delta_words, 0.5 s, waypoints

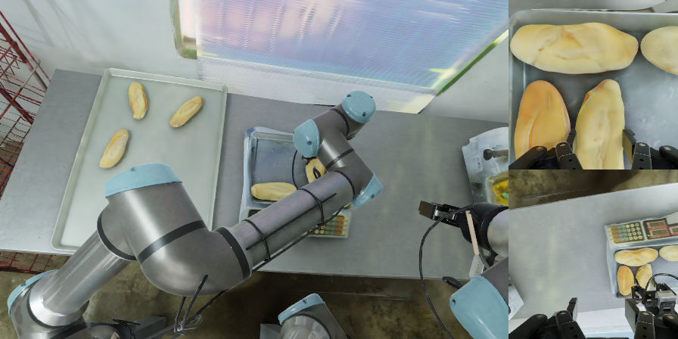R 457 554 166, 10 89 45, -98 1 19, 61. L 309 841 394, 0 100 0, -100 0 4, 58. Camera 972, 12 91 39, 99 -13 0

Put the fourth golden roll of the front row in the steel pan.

R right 0 open 1 L right 2 down 1 tipaway 0 open 8
